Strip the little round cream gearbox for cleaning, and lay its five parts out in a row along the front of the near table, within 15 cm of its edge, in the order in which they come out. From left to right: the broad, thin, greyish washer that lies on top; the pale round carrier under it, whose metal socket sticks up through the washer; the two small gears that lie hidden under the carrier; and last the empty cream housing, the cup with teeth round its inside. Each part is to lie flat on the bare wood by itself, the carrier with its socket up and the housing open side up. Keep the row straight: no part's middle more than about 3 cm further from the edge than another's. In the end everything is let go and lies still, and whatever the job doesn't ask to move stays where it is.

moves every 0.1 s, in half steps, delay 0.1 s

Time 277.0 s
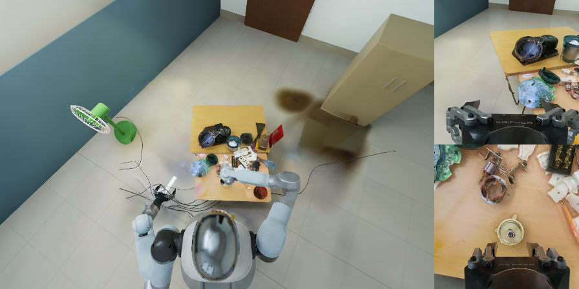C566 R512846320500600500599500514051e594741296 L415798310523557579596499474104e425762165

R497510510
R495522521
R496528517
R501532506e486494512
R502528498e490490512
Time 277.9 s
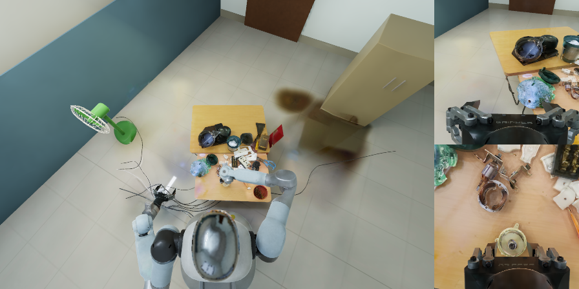C566 R511852323500600500599500514051e591741299 L415798310523557579596499474104e425762165

R499504496e495488509
R499504496e495486509
hold
R502500502500500500494
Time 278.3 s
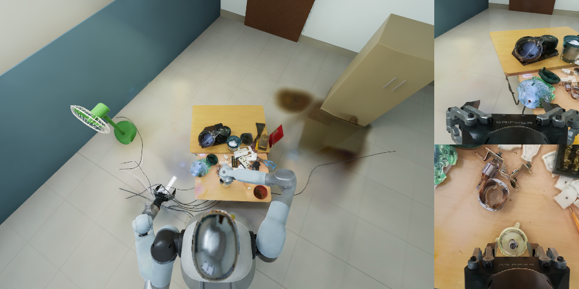C566 R511853322500600500599500514051e590740299 L415798310523557579596499474104e425762165

R502500500500500500494
R502500500500500500488
R502500500500500500488
R500500500500500500488
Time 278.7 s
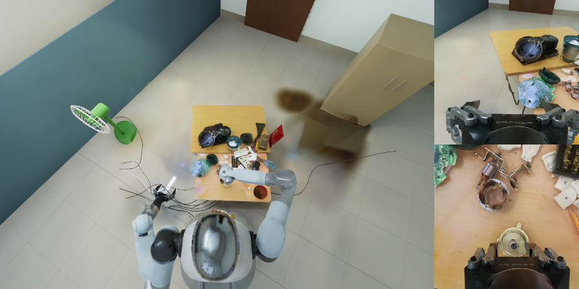C566 R511853322500600500599500514041e590740299 L415798310523557579596499474104e425762165

R500500500500500500488
R498500500500500500489
R498500500500500500494
R498500500500500500494
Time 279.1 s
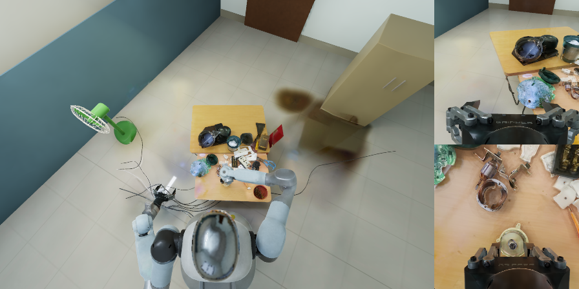C566 R511853323500600500599500514038e590740300 L415798310523557579596499474104e425762165

R500496500500500500494
R500492500500500500504
R500488500
R500484500
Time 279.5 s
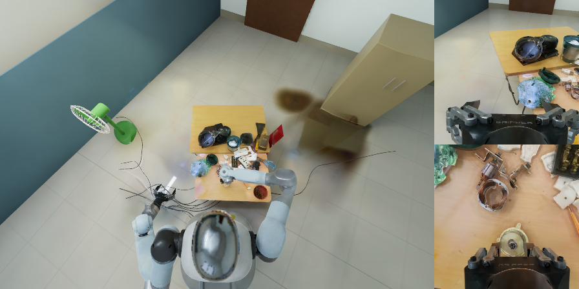C566 R511853322500600500599500514038e590739300 L415798310523557579596499474104e425762165

R498478500
R498474500
R498484500
R500494502
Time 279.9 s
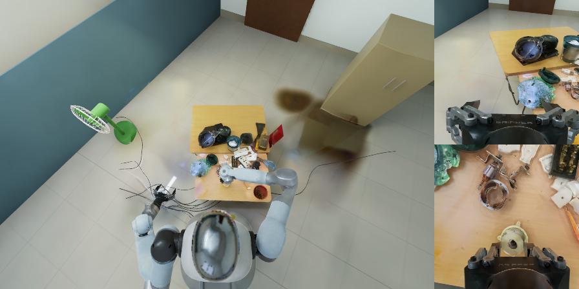C566 R511849322500600500599500514038e591738300 L415798310523557579596499474104e425762165

Re499492504
Re499492504
hold
hold
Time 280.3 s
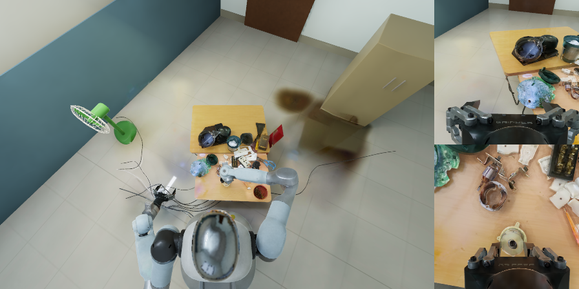C566 R511848323500600500599500514038e591736301 L415798310523557579596499474104e425762165

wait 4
R472498488
R444496476
R450496479
R455500480
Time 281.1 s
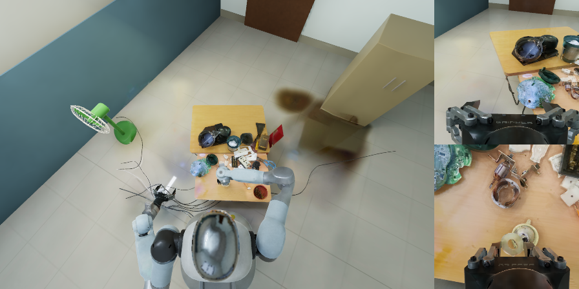C566 R504848320500600500599500515038e586738302 L415798310523557579596499474104e425762165

R446502480
R427502470
R433506473
R436512475
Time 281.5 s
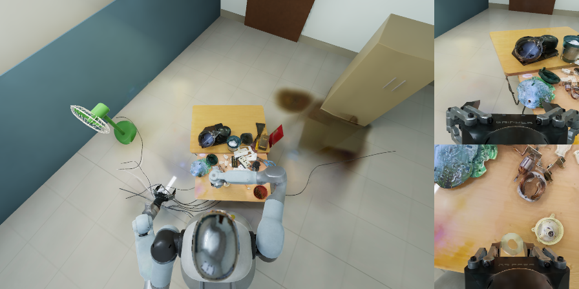C566 R493848315500600500599500515038e577741305 L415798310523557579596499474104e425762165

R438514475
R464510487
R475516492
R477524493
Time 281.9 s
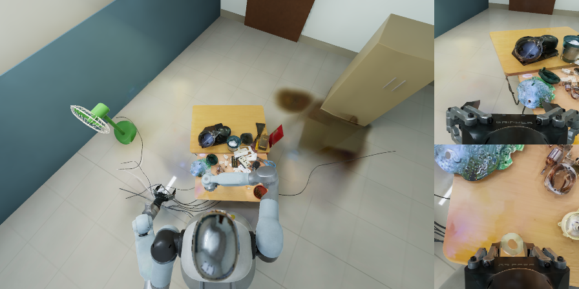C566 R482850311500600500599500515038e568745306 L415798310523557579596499474104e425762165

R472526488
R481522493
R490512499
R496514499
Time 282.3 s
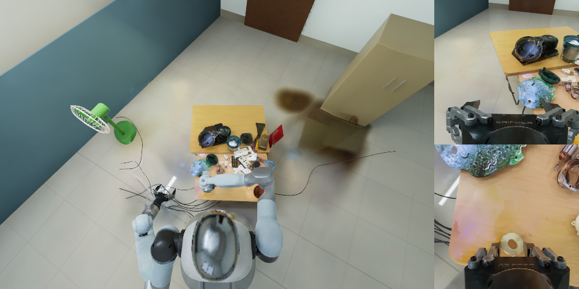C566 R477854309500600500599500515038e563748306 L415798310523557579596499474104e425762165

R498518500
R498518498
R498516500
R500514502
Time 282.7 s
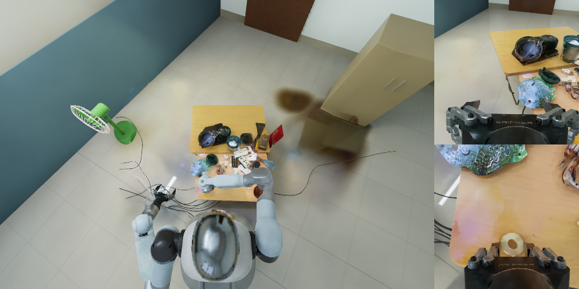C566 R476856308500600500599500515038e562750305 L415798310523557579596499474104e425762165

R500512502
R500510502
R500512500
R502510500500500500514e503512492
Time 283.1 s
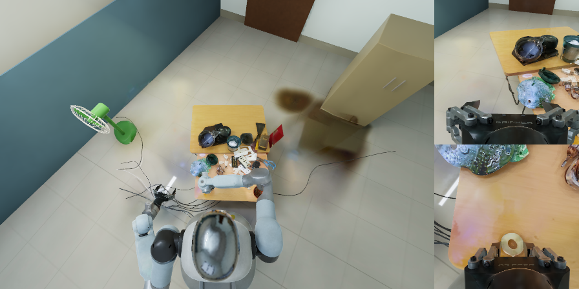C566 R476858309500600500599500514038e561751305 L415798310523557579596499474104e425762165

R502506502500500500512e503510493
R502502502498502500509
R503500504
R505502503
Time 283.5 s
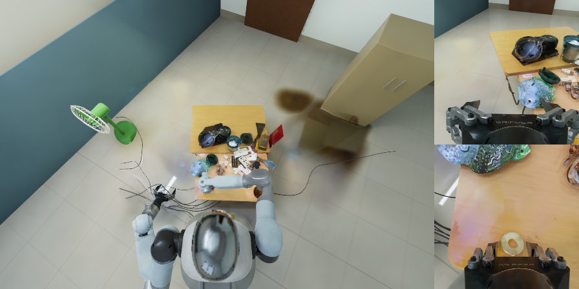C566 R476859308499600499599501515049e561752304 L415798310523557579596499474104e425762165

R504502501
hold
hold
hold
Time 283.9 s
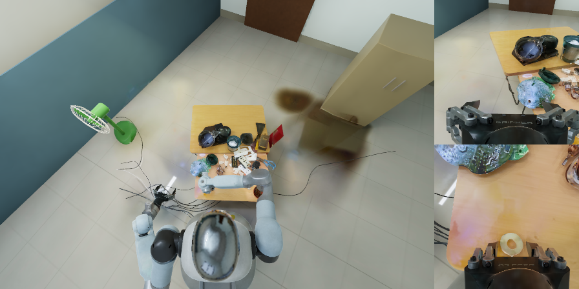C566 R476859308500600499599501514049e561752304 L415798310523557579596499474104e425762165

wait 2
R500494500
R500490500
R498480500
R498472502
R512460510502500500494
R526450514502500500494
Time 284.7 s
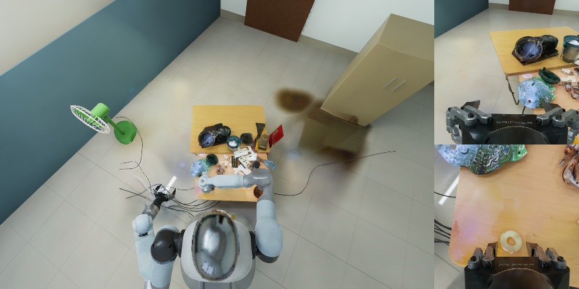C566 R477856308500600499599500514048e563750305 L415798310523557579596499474104e425762165

R546456524502500502488
R556466526502498502488
R554478522500498500488
R550484521500498500490
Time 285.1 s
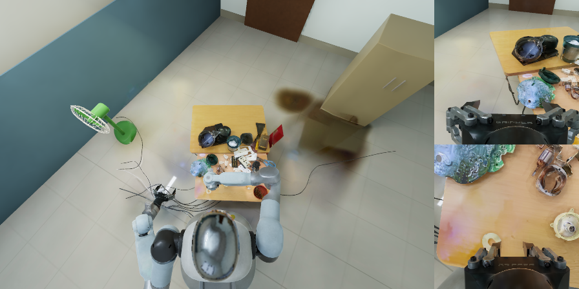C566 R487849313500600499599500514035e573745305 L415798310523557579596499474104e425762165

R558490524500500502494
R560492526
R554496522
R545498518
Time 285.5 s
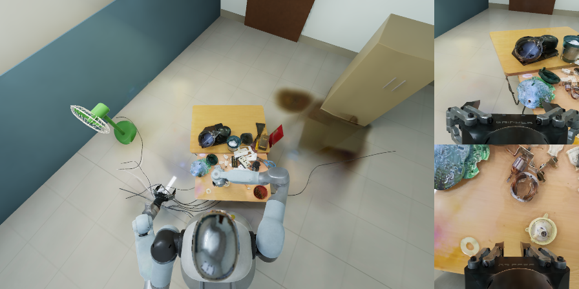C566 R498847317499600499599501514028e583741303 L415798310523557579596499474104e425762165

R543500518
R533498515
R518498510
R513498506
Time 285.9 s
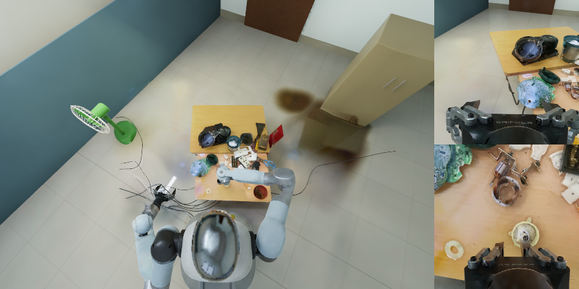C566 R506848320499600499599501513028e588739301 L415798310523557579596499474104e425762165

R515500506
R518500510
R513500508e505484503
R511498508e503484506
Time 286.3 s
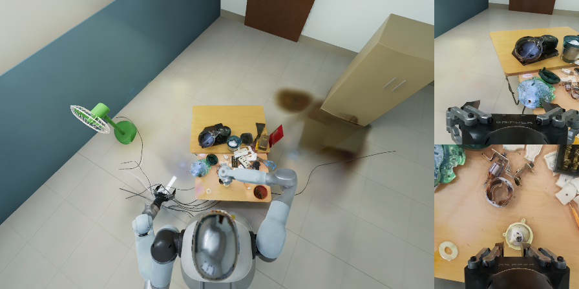C566 R509848321499600499599501514028e590738300 L415798310523557579596499474104e425762165

R515498508
R515500508
R511500506
R505498505
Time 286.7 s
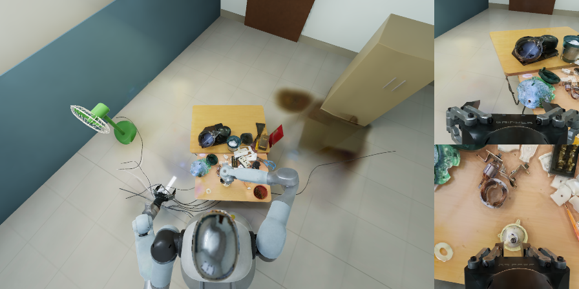C566 R511848321499600499599501514028e592736300 L415798310523557579596499474104e425762165

R503498504
R501498504
R501498504
hold
hold
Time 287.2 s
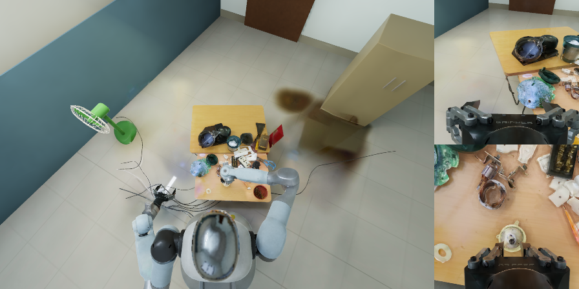C566 R512848322499600499599501514028e592736300 L415798310523557579596499474104e425762165

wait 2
R500514500
R500528500
R501532496
R501528494
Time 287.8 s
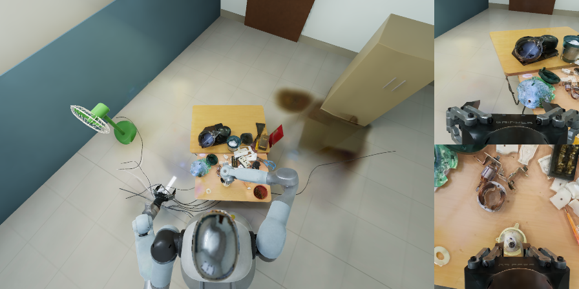C566 R512851323499600500599501514028e591737300 L415798310523557579596499474104e425762165

R499518496
R499512494
R499506496
R499506496
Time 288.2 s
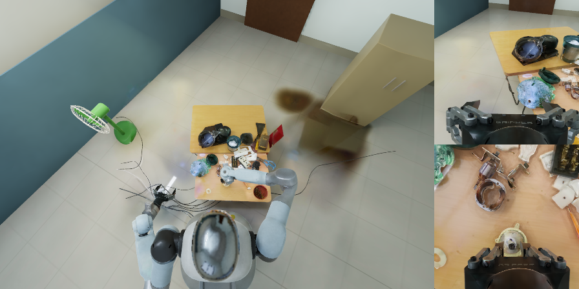C566 R512853323499600500599501514028e590738300 L415798310523557579596499474104e425762165

R500504498
R499504496
R499504496500500500494e495494507
R499504496500500500494e495494507
R500500500500500498488
R500500500500500500488
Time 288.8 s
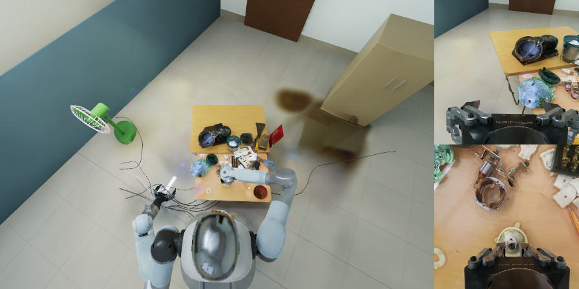C566 R512854322499600499599501514022e590738300 L415798310523557579596499474104e425762165

R498500500500500500489
R500500500500500500491
R500500500500500500494
R500500500500500500495
